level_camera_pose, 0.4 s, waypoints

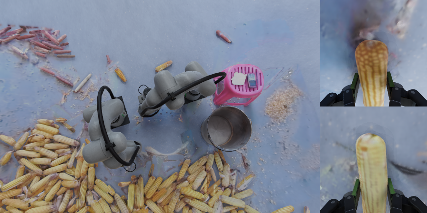R -272 1659 -82, -4 99 11, 83 9 -55, 45. L -84 1660 356, 0 100 0, -88 0 47, 47. Camera 1672, 0 98 19, 100 0 0
R432915229496599511583509445045 L479915339500600500412500547047

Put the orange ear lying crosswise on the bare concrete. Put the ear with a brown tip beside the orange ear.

R432908229496599511583509445005 L479908339500600500412500547006
